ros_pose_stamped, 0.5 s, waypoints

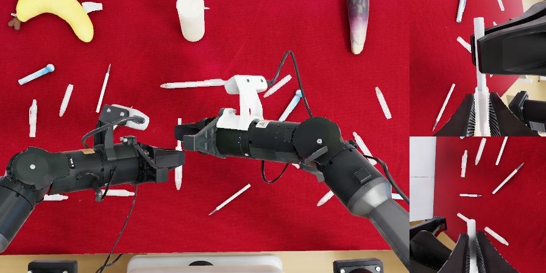R 297 27 219, 13 83 -55, 15 -56 -82, 5. L 256 42 209, 10 -81 -58, -20 -59 78, 10. Camera 257 -10 853, 5 0 -100, -2 -100 -1
right_pose: {position: {x: 0.2968, y: 0.0269, z: 0.2186}, orientation: {x: -0.878, y: -0.036, z: -0.092, w: 0.468}}
right_gripper: {position: 0.0049}
left_pose: {position: {x: 0.2560, y: 0.0423, z: 0.2088}, orientation: {x: 0.885, y: -0.069, z: 0.092, w: 0.450}}
left_gripper: {position: 0.0098}

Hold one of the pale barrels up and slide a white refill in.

right_pose: {position: {x: 0.2961, y: 0.0273, z: 0.2168}, orientation: {x: -0.878, y: -0.038, z: -0.085, w: 0.469}}
right_gripper: {position: 0.0000}
left_pose: {position: {x: 0.2508, y: 0.0424, z: 0.2067}, orientation: {x: 0.886, y: -0.072, z: 0.080, w: 0.451}}
left_gripper: {position: 0.0000}
